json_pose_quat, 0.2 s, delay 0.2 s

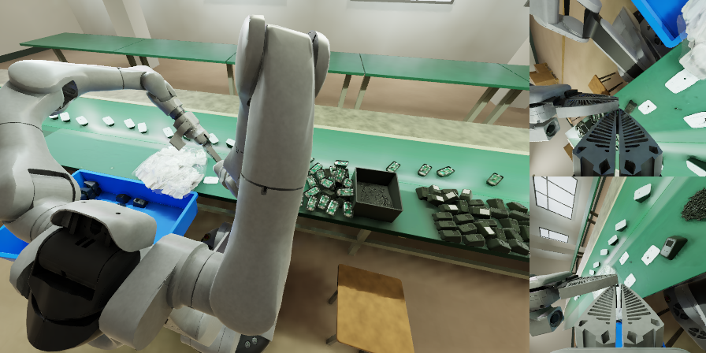R 454 84 160, 57 59 -57, -21 -56 -80, 9. L 480 88 169, -8 -65 -76, 56 60 -57, 1. Camera -82 -273 751, 67 21 -71, 30 -95 1
{"right": {"position": [0.454, 0.084, 0.160], "rotation": [0.407, -0.854, 0.232, -0.225], "gripper": 0.009}, "left": {"position": [0.480, 0.088, 0.169], "rotation": [0.066, 0.292, 0.891, -0.341], "gripper": 0.001}}

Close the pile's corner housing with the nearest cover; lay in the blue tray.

{"right": {"position": [0.446, 0.072, 0.169], "rotation": [0.406, -0.852, 0.242, -0.223]}, "left": {"position": [0.479, 0.088, 0.169], "rotation": [0.064, 0.292, 0.891, -0.342], "gripper": 0.000}}
